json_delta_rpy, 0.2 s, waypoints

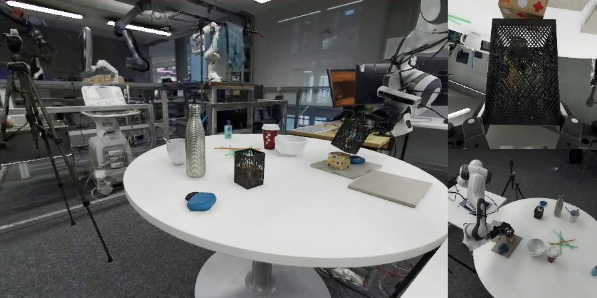R 483 -207 171, 20 95 -26, -96 13 -26, 71. Camera 71 625 300, 82 -51 -26, -53 -85 1

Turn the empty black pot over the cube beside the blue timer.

{"arm": {"position": {"x": 13.7, "y": 6.3, "z": -19.3}, "rotation": {"roll": -3.0, "pitch": 2.2, "yaw": -0.4}, "grip": 0.36}}
